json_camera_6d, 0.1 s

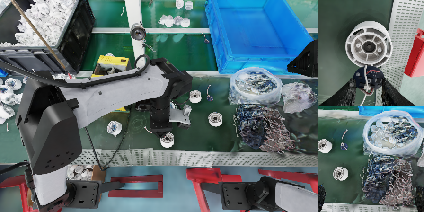R 350 -89 317, -1 -3 100, 100 -1 1, 94. L 4 96 508, -1 73 68, 6 68 -73, 29. Camera 565, -1 -45 -89
{"right": {"position": [0.350, -0.089, 0.317], "rotation": [-0.010, -1.000, -0.029, 1.000, -0.011, 0.007], "gripper": 0.094}, "left": {"position": [0.004, 0.096, 0.508], "rotation": [0.998, -0.033, 0.049, 0.058, 0.679, -0.732], "gripper": 0.029}}

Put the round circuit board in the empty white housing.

{"right": {"position": [0.350, -0.089, 0.317], "rotation": [-0.010, -1.000, -0.029, 1.000, -0.011, 0.008], "gripper": 0.094}, "left": {"position": [0.019, 0.097, 0.509], "rotation": [0.996, -0.085, 0.039, 0.086, 0.670, -0.737], "gripper": 0.024}}
